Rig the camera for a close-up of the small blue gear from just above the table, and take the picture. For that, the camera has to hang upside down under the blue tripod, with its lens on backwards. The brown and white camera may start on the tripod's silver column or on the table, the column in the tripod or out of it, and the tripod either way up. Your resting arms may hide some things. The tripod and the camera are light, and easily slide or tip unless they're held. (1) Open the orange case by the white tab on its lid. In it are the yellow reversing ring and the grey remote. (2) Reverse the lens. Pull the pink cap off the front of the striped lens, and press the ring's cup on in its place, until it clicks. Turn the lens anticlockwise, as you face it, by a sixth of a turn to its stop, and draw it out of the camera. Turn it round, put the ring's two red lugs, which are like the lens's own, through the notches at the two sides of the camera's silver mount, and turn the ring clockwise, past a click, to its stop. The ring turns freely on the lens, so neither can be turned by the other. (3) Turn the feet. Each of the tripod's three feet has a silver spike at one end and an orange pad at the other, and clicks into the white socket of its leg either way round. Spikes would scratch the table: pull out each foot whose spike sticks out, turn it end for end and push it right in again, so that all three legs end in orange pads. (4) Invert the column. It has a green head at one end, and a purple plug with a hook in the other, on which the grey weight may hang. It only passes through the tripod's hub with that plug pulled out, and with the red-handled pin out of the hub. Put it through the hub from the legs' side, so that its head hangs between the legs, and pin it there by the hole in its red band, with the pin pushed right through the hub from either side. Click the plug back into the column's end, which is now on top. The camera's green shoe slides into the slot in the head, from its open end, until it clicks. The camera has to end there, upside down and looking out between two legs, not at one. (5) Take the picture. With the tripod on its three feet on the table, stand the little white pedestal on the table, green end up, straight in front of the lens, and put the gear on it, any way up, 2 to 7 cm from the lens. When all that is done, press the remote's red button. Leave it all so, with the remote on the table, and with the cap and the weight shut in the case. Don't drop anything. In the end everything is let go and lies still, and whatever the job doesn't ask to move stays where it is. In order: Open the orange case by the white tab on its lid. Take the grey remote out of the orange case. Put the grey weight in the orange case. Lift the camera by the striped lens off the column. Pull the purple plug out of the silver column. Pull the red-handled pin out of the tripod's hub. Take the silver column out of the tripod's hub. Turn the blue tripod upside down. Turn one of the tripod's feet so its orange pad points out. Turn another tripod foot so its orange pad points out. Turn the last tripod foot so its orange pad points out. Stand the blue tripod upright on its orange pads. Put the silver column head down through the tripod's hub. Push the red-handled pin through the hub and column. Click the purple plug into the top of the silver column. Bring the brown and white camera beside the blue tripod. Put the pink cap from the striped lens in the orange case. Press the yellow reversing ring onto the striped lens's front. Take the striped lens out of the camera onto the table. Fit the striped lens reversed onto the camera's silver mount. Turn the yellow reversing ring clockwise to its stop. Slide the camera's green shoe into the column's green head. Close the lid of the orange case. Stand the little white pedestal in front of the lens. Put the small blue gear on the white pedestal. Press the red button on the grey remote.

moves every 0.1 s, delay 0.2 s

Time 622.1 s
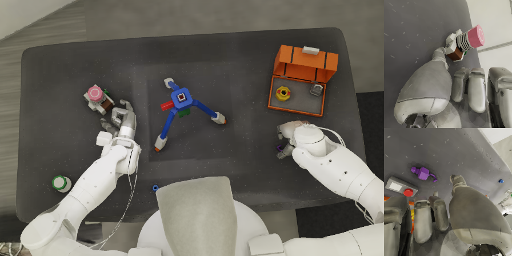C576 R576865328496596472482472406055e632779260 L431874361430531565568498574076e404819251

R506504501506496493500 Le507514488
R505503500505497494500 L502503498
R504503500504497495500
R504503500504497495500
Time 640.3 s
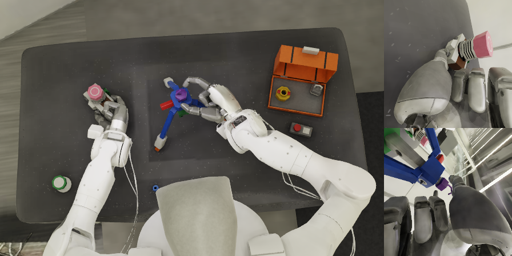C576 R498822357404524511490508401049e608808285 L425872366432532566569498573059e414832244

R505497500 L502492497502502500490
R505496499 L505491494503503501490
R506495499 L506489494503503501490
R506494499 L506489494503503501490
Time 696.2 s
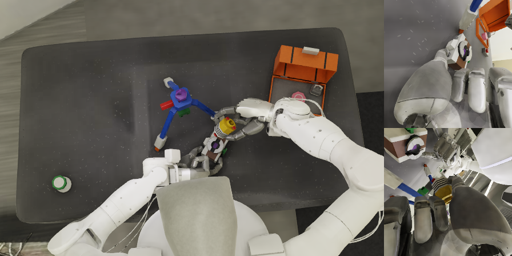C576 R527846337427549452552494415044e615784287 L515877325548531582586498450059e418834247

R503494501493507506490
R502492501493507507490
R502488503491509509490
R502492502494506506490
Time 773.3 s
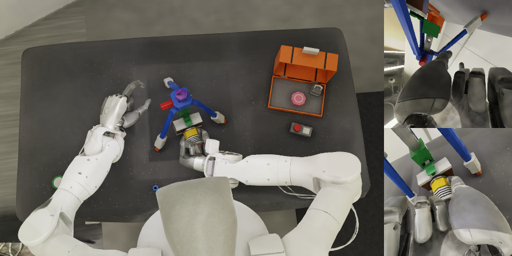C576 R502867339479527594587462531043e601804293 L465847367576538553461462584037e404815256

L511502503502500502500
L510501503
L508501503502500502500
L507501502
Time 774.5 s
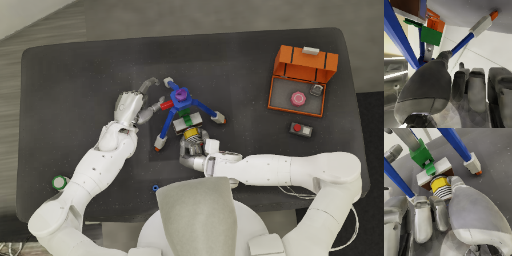C576 R502867339479527594587462531043e601804293 L475849370574540554465455582037e408818261

L503501501
L503501501501500501500
L503500501
L503500501
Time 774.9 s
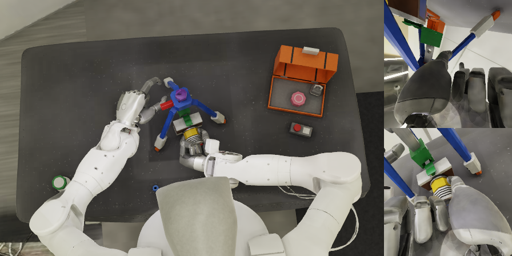C576 R502867339479527594587462531043e601804293 L476849370574541554465455582037e409818262

Re500505497 L503500501501500501500
Re501505497 L502500501
L502501501
L503501501501500501500
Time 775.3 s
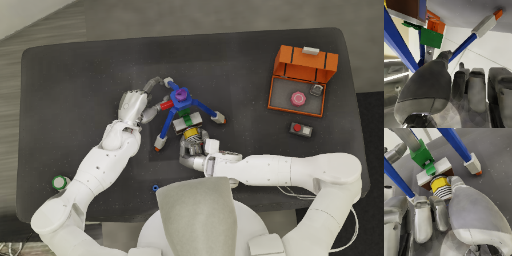C576 R502867339479527594587462531043e601805293 L478849371574541554466454582037e410818262

L503500501
hold
hold
hold
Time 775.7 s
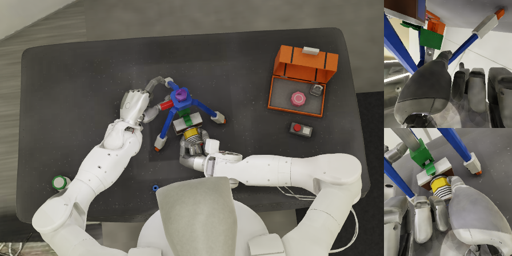C576 R502867339479527594587462531043e601805293 L479849371574542554467453582037e410818263

hold
L502501502
L504503504
L505502505500499500500
L505502504
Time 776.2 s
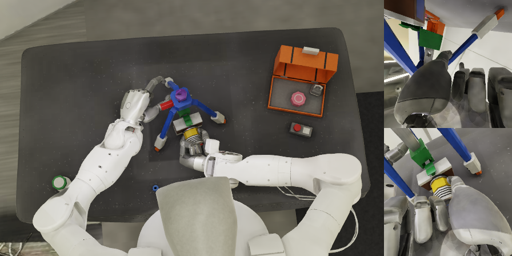C576 R502867339479527594587462531043e601805293 L480850372573542554466453582037e411819264

L504502504
L503501504
L503501503
L504501502501500501500
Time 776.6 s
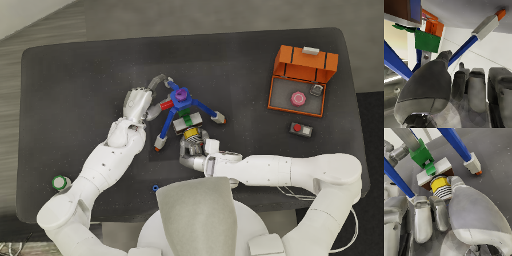C576 R502867339479527594587462531043e601805293 L481850374573542555465453581037e413819265

L504501502
L502501503
L501501502
L502500501
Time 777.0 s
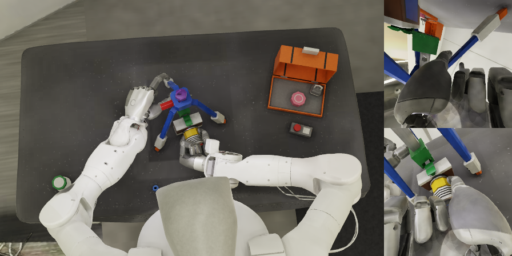C576 R502867339479527594587462531043e601805293 L482851375572542555466452581037e415820266

L503501501
L503501502
L503501502
L503501502
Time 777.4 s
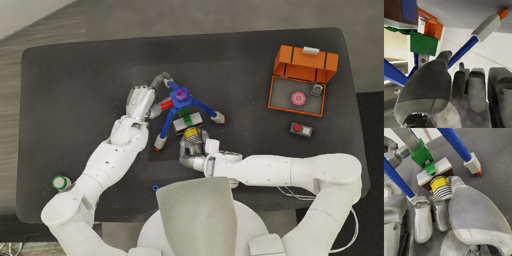C576 R502867339479527594587462531043e601805293 L483852376572542555466452581037e416820267

L503501502
L503501502
L503501501
L502501500500499500463
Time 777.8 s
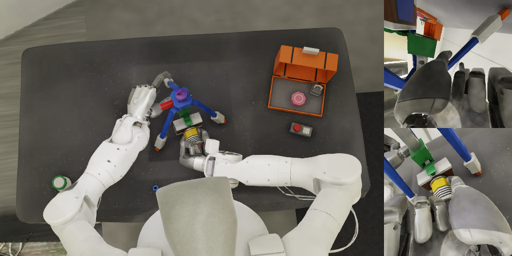C576 R502867339479527594587462531043e601805293 L484852377572542555466452581037e417821268

L501500500500499500463
L500500500500500500488
L500500500500500500488
L500500500500500500488
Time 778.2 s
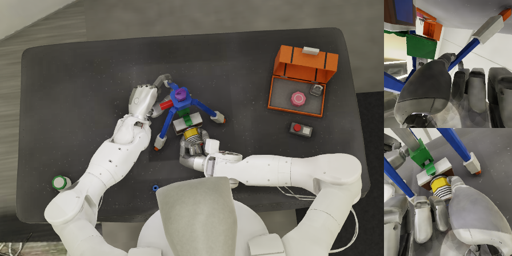C576 R502867339479527594587462531043e601805293 L485852377572542556465452581014e417821268

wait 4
R499500503503499498490
R498500505506497496490
R496499507504498498490
R496499508
R496499509
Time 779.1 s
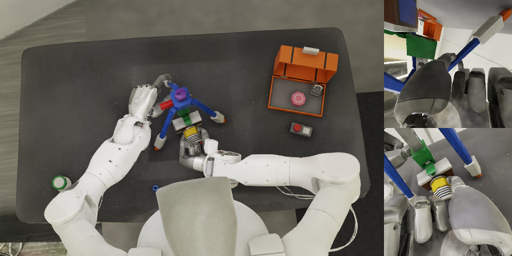C576 R501867341478523595585457531043e600805294 L484852377572542556465452581014e417821268

R496500509
R497499506
R497499505
R497499507
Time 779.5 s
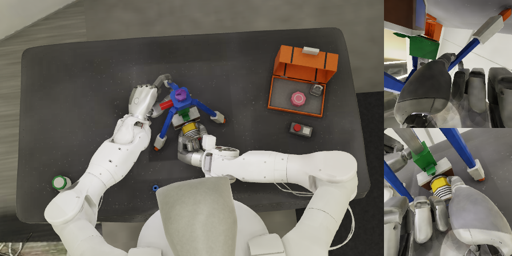C576 R500867344478523595585457531043e598805295 L484852377572542556465452581014e417821268

R496499507
R497499506
R497500505
R497500505
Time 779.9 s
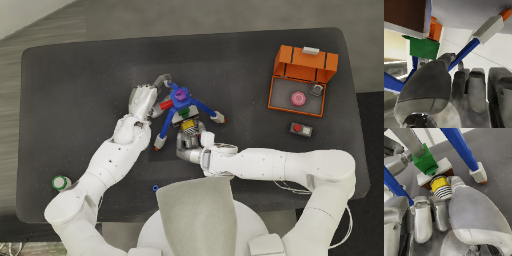C576 R499867346478523595585457531043e597805295 L484852377572542556465452581014e417821268

R497499505
R498499504
R498499503
R498499503
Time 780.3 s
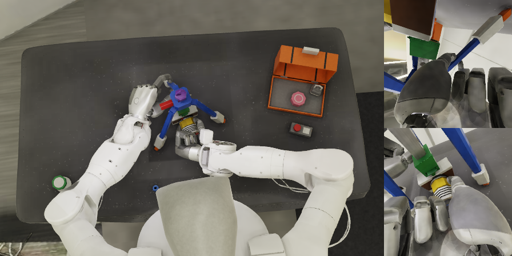C576 R498867348478523595585457531043e596805296 L484852377572542556465452581014e417821268

R498499504
R498499504
R498499504
R498499504
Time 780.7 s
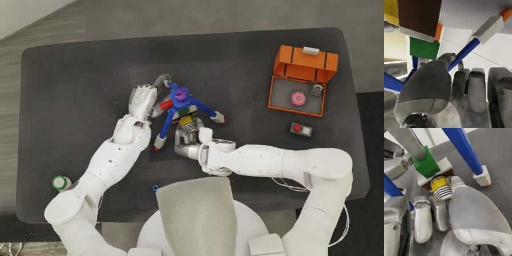C576 R498867350478523595585457531043e595805296 L484852377572542556465452581014e417821268

R498499503
R500500500499500503490
R501500498498500505490
R501500498498500504490
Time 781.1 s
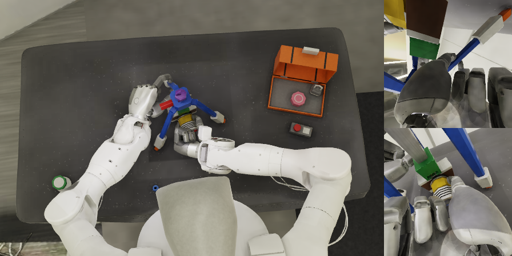C576 R497867350477523595586459531043e595805296 L485852377572542556465452581014e417821268

R501500498498500504490e506507493
R502500498498500505490e508509491
R502500499498500504490
R502500501
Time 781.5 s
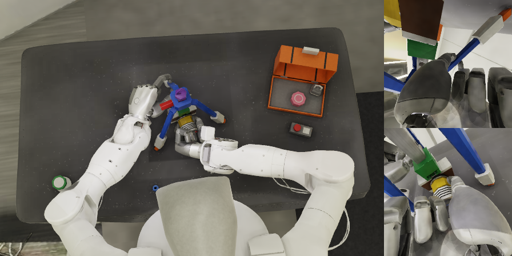C576 R497866349474524594588466533043e597807294 L485852377572542556465452581014e417821268

R503501501
R503501501
R502501501
R502501501
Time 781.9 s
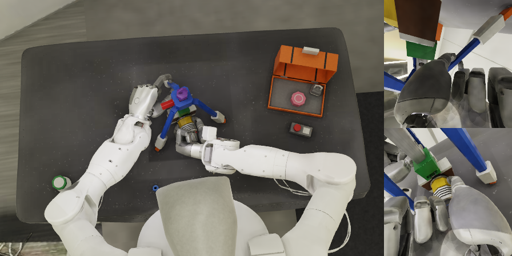C576 R497866349474525593589468533043e598807293 L485852377572542556465452581014e417821268

R502501501
R502501501
R502501501
R502501501
R502501501
R502501501
R502501501
R502501501
R502501501500501500523 L500500500500500500524
R502501501500501500523 L500500500500500500524
R501501501500500500515 L500500500500500500518
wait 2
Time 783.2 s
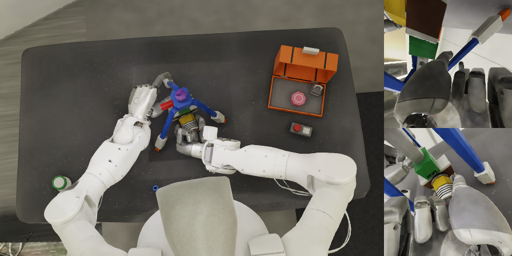C576 R498866349475525594589468532061e598807293 L484852377571542556465452581033e417821268

hold
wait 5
R501498494500500500508 L496497496
R503497489500500500508 L492495493
R505497487 L488495493
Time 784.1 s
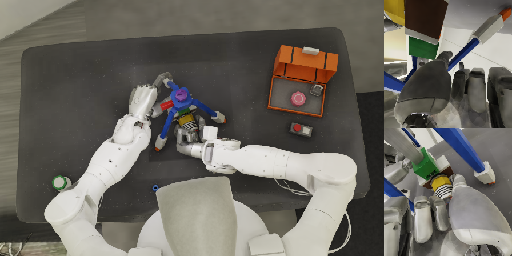C576 R498866348474525593589468533064e599807293 L484851376572542555465452581033e416820268

R504498491 L491497495
R503498491500501499507 L491497495
R504497488500501499507 L490495493
R504497487e508503492 L488495493
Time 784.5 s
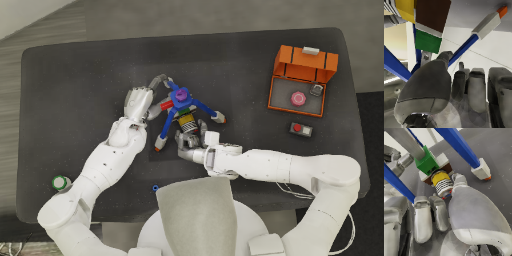C576 R499865344475525594589467533071e601807291 L481849373572542556465452581033e412819265

R504498491e506503493 L491497495
R505495494500499501500 L494498496499499498500
R507491496501498503500 L495498496498498496500
R508489496501499503500 L494498495497498496500
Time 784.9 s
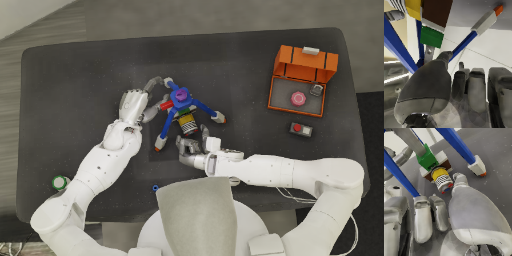C576 R501863340474525593589468533074e604807289 L477848371572541556464453581033e409818262

R509489496501499502500 L494498495497498496500
R509489496502498503500 L494498496497498497500
R508489496502498503500 L494498496498498497500
R508489496 L494498495498498496500
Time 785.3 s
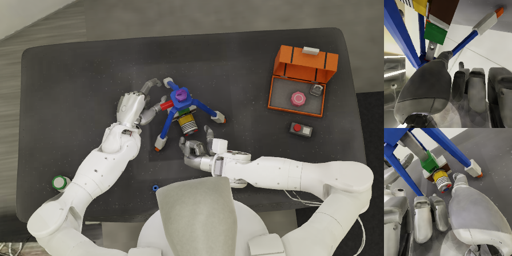C576 R504858338471521593589471535074e609804287 L475846369573539556460458581033e407817260

R508490496501499502500 L495498495498498496500
R508490496501499503496 L494498496498498496507
R508489496501499503500 L494498496497498496507
R508489496501498502500 L494497496497498496500
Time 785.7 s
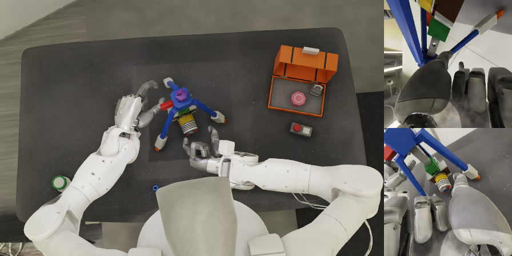C576 R507854336468519593589474536074e614802283 L473845367574536557455463581036e405817257

R508489496501498502500 L494498496497498497500
R508489496501499503500 L495498495498498497500
R508489496501499503500 L495498495498498496500
R509489496501498503500 L494498495497498496500
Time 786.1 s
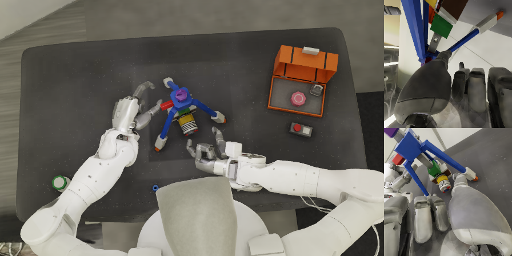C576 R510849334465516592590477538072e618799280 L472844365574534557452468582038e404816255

R508489497502498502500 L494498496498498496500
R508490498502499502500 L494498496498498496500
R509490498501499503500 L494497495497498496500
R510489498 L493497495497498496500
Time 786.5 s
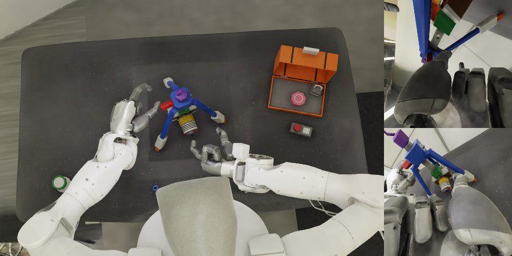C576 R514845332462513592589479540072e622795276 L470843363575531558448474581038e402816252

R510489498501500502500 L494498495497498496500
R510489497501499503500 L494498495497498496500
R510490497501499503500 L493497495497498495500
R509490498501499502500 L494497495498498496500
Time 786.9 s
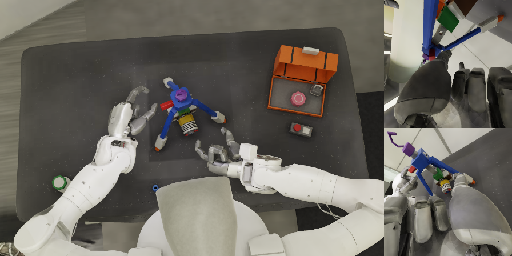C576 R518841331460511591590482541072e625792271 L467841361575529559444481581038e400815250

R510493502500500502500 L494497494498497496506
R512495505 L493497494497497495506
R513495506500502501500 L493497494497498495500
R513495506500502502500 L493497494497498495500
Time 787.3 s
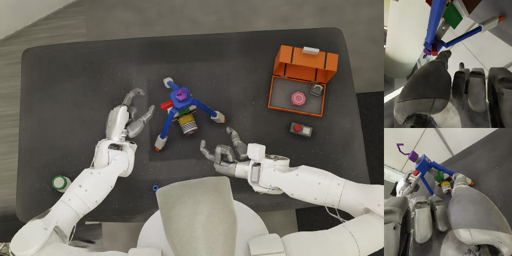C576 R522838331460509591590485541072e628789267 L465840358575526560440488579043e399814247

R513495505 L493497494497497495500
R513495506500502501500 L493497494497497495500
R508497504 L495499496498499497500
R507499505500502501500 L496499497498499498500
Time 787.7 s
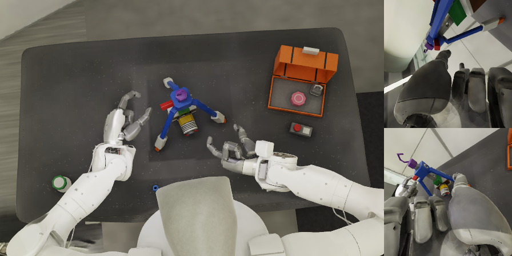C576 R527836334462508592591487539072e630787264 L462838356575523562437496578043e397813244

R510500508 L496498496498498497500
R511501510499502501500 L494498495497498496500e499502491
R511501510498503500500 L494498495497498496500e499502490
R511500509499503500500 L495499495497498496500
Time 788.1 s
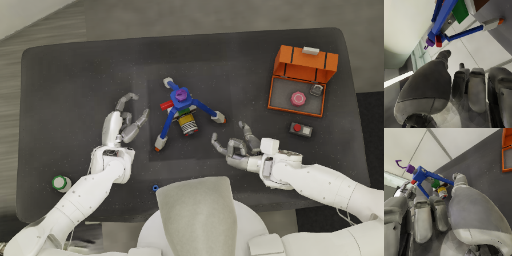C576 R531836337464508593592488537072e631786262 L461837354575521563435501576043e396812242

R511500509499503500500 L495498495498498496500
R511500509499503501500 L494498495498498496500
R510500509 L495498496498498497500
R510501509499502500500 L495498496498498497506
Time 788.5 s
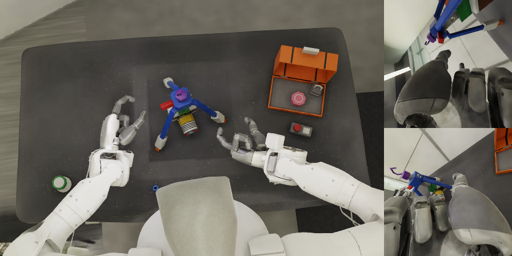C576 R535836340468510594594489533072e631785262 L459836352574519564434508575043e395811239

R510501509499503500500 L495498496497498496506
R511501509499503500500 L495497495497498496500
R511500509499503501500 L494497495498498496500
R511500509 L494498495498498496500
